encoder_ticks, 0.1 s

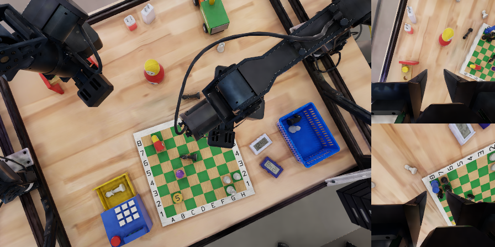R joints 10 111 88 -67 -1 -139, -60 -105 91, 0 0 -100, -85 53 0, 38. L joints 23 96 89 -68 0 5, 138 132 186, 9 -23 -97, -95 -31 -2, 33. Camera -115 16 704, 10 -5 -99, -42 -91 0
2159,3314,3045,1283,2041,469,38,2307,3144,3058,1272,2046,2101,33

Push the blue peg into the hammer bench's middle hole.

2160,3321,3025,1308,2042,469,38,2307,3144,3058,1272,2046,2101,34
